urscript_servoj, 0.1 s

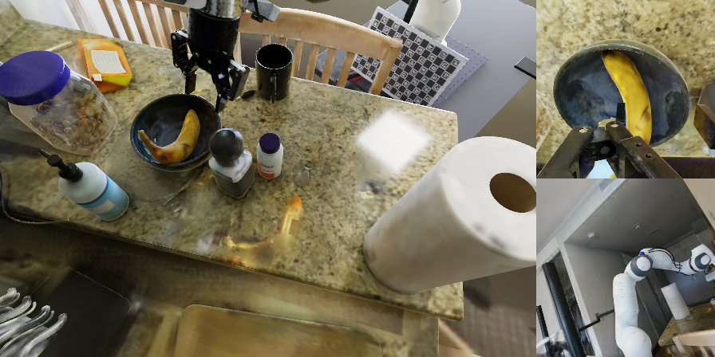R joints -5 16 -2 -100 1 135 -25, 709 -89 130, 32 -4 -95, -26 96 -12, 65. Camera 871 272 545, -30 -34 -89, -75 66 0
servoj([-0.0918, 0.2731, -0.0399, -1.7522, 0.0246, 2.3564, -0.4372])
rq_move(65)

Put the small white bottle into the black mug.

servoj([-0.0408, 0.1860, -0.0551, -1.8120, -0.0212, 2.2708, -0.2169])
rq_move(64)
